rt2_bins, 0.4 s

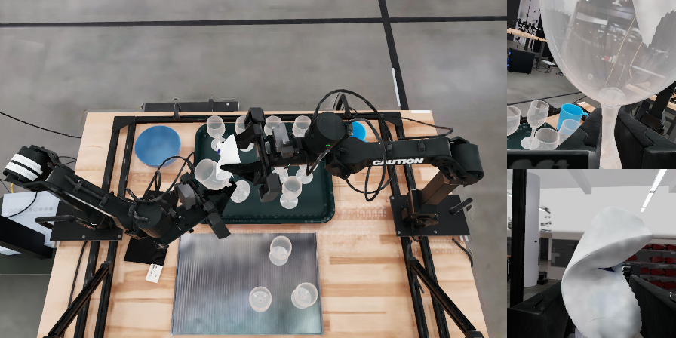R -10 64 474, -19 95 26, 98 19 5, 39. L -4 63 312, 57 -82 6, -79 -53 31, 8. Camera -302 4 1047, 42 1 -91, -1 -100 -1

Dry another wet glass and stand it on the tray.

0 126 135 145 128 128 128 143 128 128 128 114 129 129 255
